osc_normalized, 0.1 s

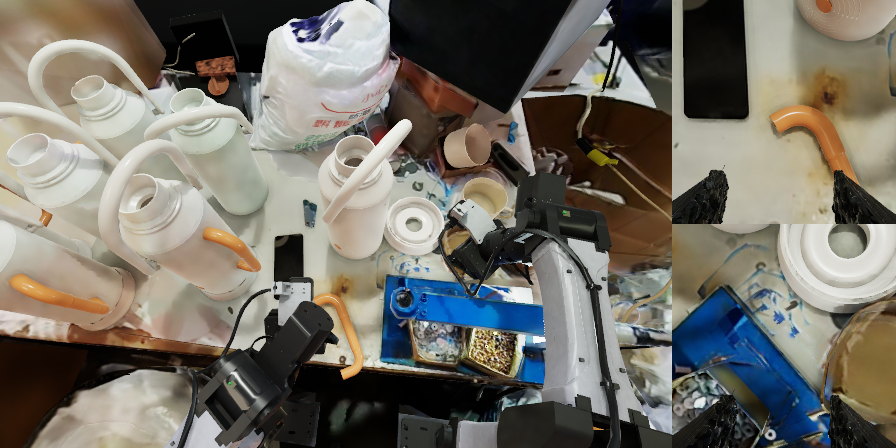R 347 -177 174, 19 35 -92, 73 -68 -10, 46. L 201 120 158, 59 0 -81, 8 -100 6, 53. Camera 102 11 781, 43 10 -90, 12 -99 -6

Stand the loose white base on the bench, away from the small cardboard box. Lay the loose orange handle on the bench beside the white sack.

[0.044, 0.030, -0.054, 0.004, -0.002, 0.111, 0.04, -0.019, -0.068, -0.054, 0.002, 0.023, 0.050, -0.12]
